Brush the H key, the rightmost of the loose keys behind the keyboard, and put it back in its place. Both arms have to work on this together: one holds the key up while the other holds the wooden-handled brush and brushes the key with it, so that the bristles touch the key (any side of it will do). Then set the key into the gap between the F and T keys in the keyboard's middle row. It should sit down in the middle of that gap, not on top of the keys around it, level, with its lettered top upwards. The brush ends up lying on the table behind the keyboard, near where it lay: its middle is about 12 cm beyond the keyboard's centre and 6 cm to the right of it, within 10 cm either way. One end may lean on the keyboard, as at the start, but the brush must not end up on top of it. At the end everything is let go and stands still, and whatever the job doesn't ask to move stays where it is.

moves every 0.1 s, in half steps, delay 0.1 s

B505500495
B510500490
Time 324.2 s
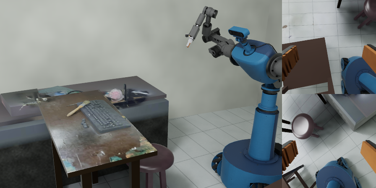C520 R590616850457589482521529593068 L692614627456589486461495592068

B515500486
B518500485
B518500484
B518500483
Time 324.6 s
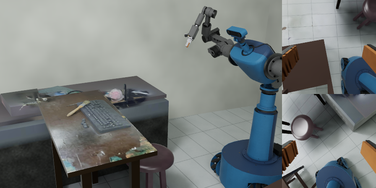C520 R589616851457589483523529593068 L686614627456589487463495593068

B518500483
B518500483
B519500483
B519500484
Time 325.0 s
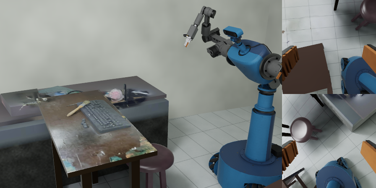C520 R587616854457589485526529592068 L676614626455589489467495594068

B519500484
B519500484
B518500483
B518500483
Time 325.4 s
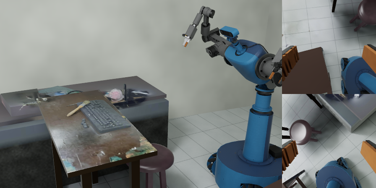C520 R585616857456589486530529591068 L666614626455589490470495595068

B518499483
B518499483
B519499484
B519499484
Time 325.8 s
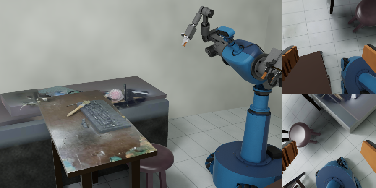C520 R583616860456589488533529590068 L656614627455589492473495596068

B519500483
B519500483
B519500483
B518499483
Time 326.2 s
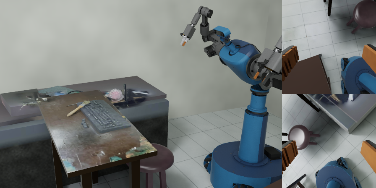C520 R582616863455589490536529589068 L647614627454589493476495597068

B518499484
B518499484
B519499483
B519500483
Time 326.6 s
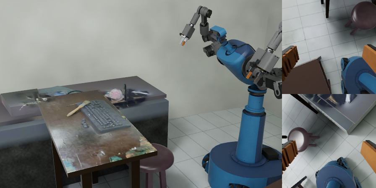C520 R580616867455589491539529588068 L637614628454589495480495598068

B519500483
B519500483
B519499484
B519499484
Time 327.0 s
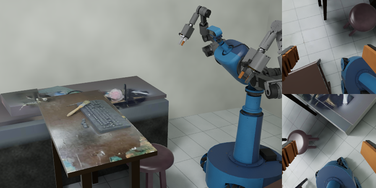C520 R579616870455589493542529586068 L627614630454589496483495598068

B518499484
B518500483
B518500483
B519500483
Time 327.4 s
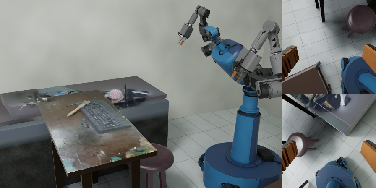C520 R578616873454589494545529585068 L618614631454589498487495599068

B519499483
B519499483
B519499484
B519500483
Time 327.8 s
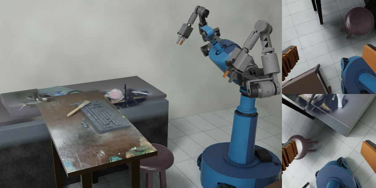C520 R577616876454589496548529583068 L608614634454589500490495599068

B519500484
B519500483
B518500483
B518499483
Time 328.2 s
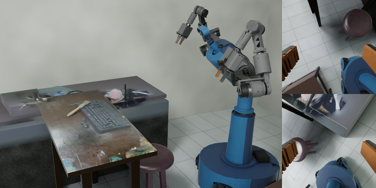C520 R575616879454589497551529581068 L599614636454589501493495600068

B518499483
B519499484
B519500483
B519500483
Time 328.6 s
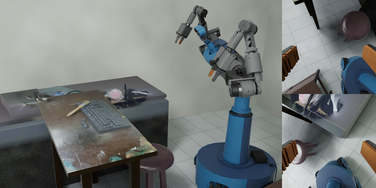C520 R575616883454589499553529580068 L590614639454589503497495600068

B519500483
B519500483
B519500484
B519500484
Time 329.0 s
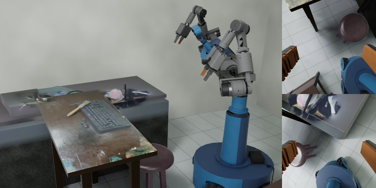C520 R574616886454589501556529578068 L580614642454589504501495600068

B519500484
B519499483
B519499483
B519499483
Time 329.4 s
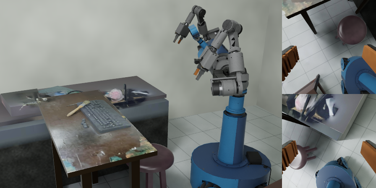C520 R573616890454589502559529576068 L571614645454589506504495600068

B518500483
B518500483
B518500484
B519500484
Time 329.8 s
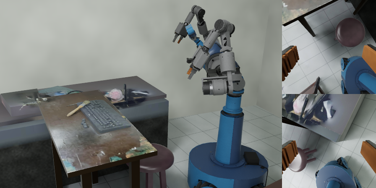C520 R573616893454589504561529574068 L562614648455589508507495600068

B519500484
B519500483
B519500483
B519500483
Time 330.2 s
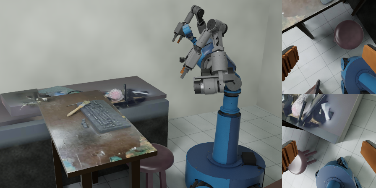C520 R572616896454589505564529571068 L553614652455589509511495599068

B519500483
B519500483
B519499483
B519499483
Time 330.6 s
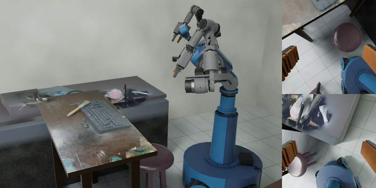C520 R572616900455589507566529569068 L544614657455589511514495599068

B519499484
B519500484
B518500484
B518500483
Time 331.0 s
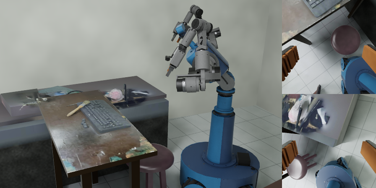C520 R572616903455589508569529567068 L536614661456589512518495598068

B518500483
B519500483
B519500483
B519500484
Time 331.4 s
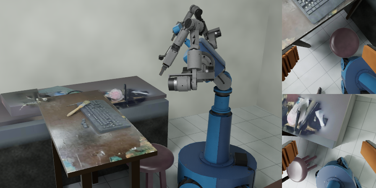C520 R572616907455589510571529564068 L527614666456589514521495598068

B519500483
B519500483
B519500483
B519500483
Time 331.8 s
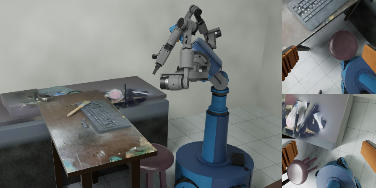C520 R572616910456589512573529562068 L519614671457589515524495597068

B519500484
B519500484
B519500483
B519500483
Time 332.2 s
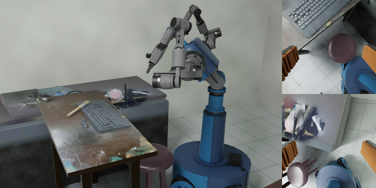C520 R572616913456589513575529559068 L511614676457589517528495596068

B519500483
B519500483
B519500484
B518500484
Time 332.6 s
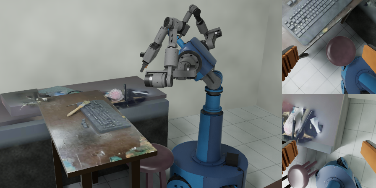C520 R572616917456589515577529557068 L503614682458589518531495595068

B513500488
B508500493
hold
hold
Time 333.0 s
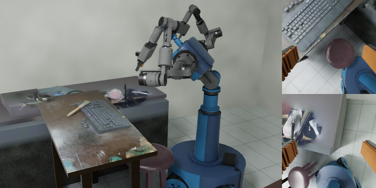C520 R573616919457589516579529555068 L498614686458589519534495594068

hold
hold
hold
L496500501
L487496509503504497500
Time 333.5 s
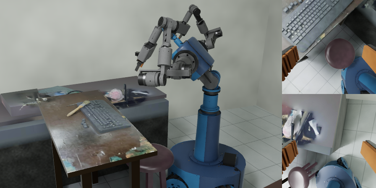C520 R573616920457589516579529554068 L497614687458589519534495594068

L472492517505510492500
L456492524505512490500
L437496531506512489500
L420504531508512488500
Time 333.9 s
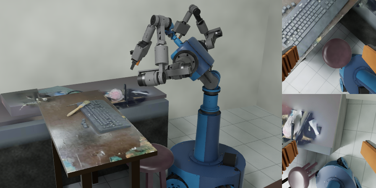C520 R573616920457589516579529554068 L489612691465590526541490591068

L402514529508512488500
L385528525505510492500
L375548516502508493500
L369570505499506492500
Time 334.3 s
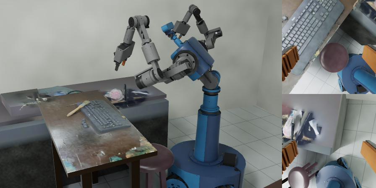C520 R573616919457589516579529554068 L466616696474591533548482586068

L370592492495504493500
L376612479490506495500
L389624468486506497500
L406628457481504496500
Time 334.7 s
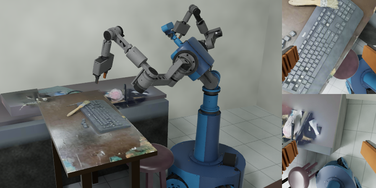C520 R573616919457589516579529554068 L438637693478593530552485584068

L426626452480504497500
L445616451481506496500
L461600455483506496500
L477574464488504496500
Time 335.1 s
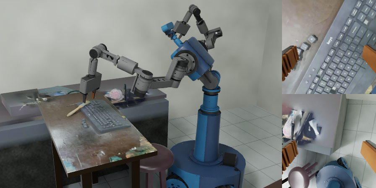C520 R573616920457589516579529554068 L423663683481597517555496583068

L489542478493502498500
L495514493
hold
hold
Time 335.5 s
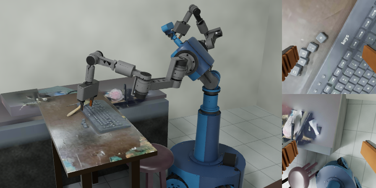C520 R573616920457589516579529554068 L421671679483598513556499583068

hold
hold
L493510498500500500460
L488520496500502500460
L486524497500502500485
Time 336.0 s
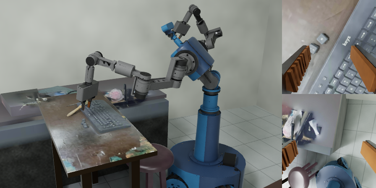C520 R573616920457589516579529554068 L420672678482598513557500582037

L486522497500500500495
L489520498
L493514498
L495514498
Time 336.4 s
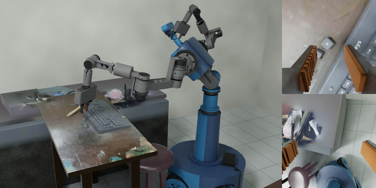C520 R573616920457589516579529554068 L417677677482598512557500582028

L494516500
L494516500
L496514500
L496512500
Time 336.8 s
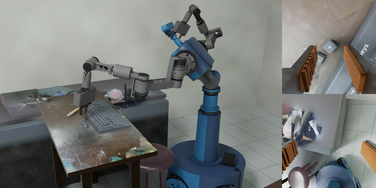C520 R573616920457589516579529554068 L416680677482598512557500582028

L496512500
L496510500
L496510500
L498506501
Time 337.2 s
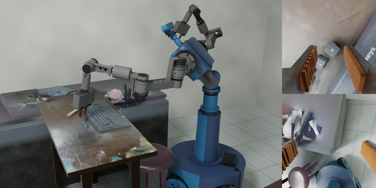C520 R573616920457589516579529554068 L415682677482598512557500582028

L501506502
L501508502
L500506500
L500506500
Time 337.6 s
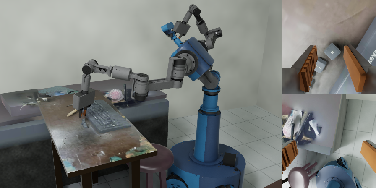C520 R573616920457589516579529554068 L414683677482598512557500582028

L500506500
L500506500
L500506500
L501504502
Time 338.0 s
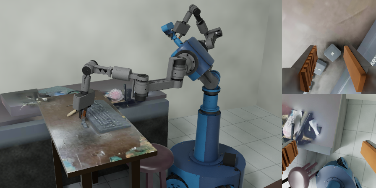C520 R573616920457589516579529554068 L414685677482598512557500582028

L501504502
L500506500
L500506500
L500504500
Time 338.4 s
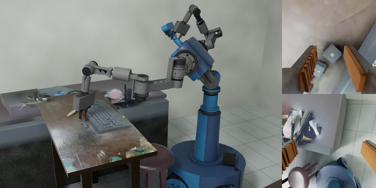C520 R573616920457589516579529554068 L414686677482598512557500582028

L500504500
L501506502
L500506500
hold
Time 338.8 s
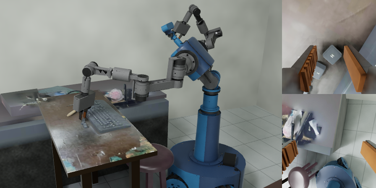C520 R573616920457589516579529554068 L414687677482598512558500582028

hold
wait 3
L503506501
L503510501
L503510501499502498500
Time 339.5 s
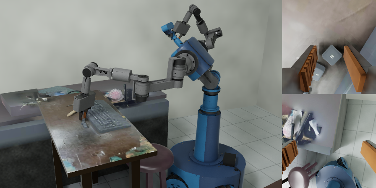C520 R573616920457589516579529554068 L415688677482598512558500582028

L503510501
L502506499500500500495
L500502500500500500495
L500502500500500500492
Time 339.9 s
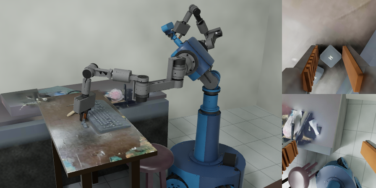C520 R573616920457589516579529554068 L415689677483598512558500581024

L500502500500500500495
L500500500500500500492
L501500502500500500495
L500500500500500500495
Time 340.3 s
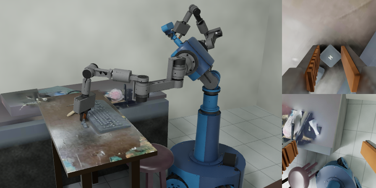C520 R573616920457589516579529554068 L415689677483598512558500582022

L500488500500500500495
L500476500500500500506
L498474501
L498474501
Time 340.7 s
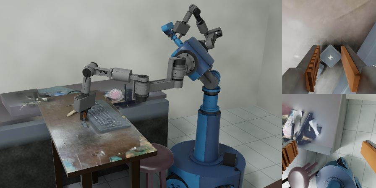C520 R573616919457589516579529554068 L415687677483598512558500582022

L500472500
L498472501
L497472499
L500472500
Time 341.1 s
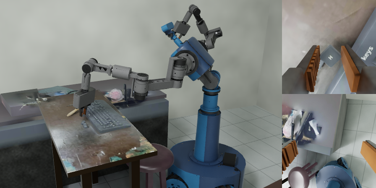C520 R573616919457589516579529554068 L415681677483598513558499582022

L500472500
L497472499
L498484501
hold
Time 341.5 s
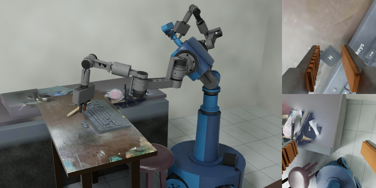C520 R573616919457589516579529554068 L415675677483598513558499582022

hold
hold
L495498510498502501500
L482492543496506506500
L465482588494514513500
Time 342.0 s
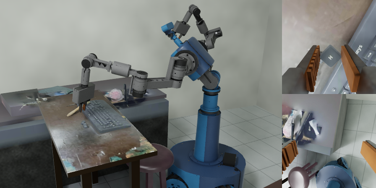C520 R573616919457589516579529555068 L414675679483598512559501581022

L456472632492522518500
L457464679490528525500
L468456720492534529500
L489450752495538532500
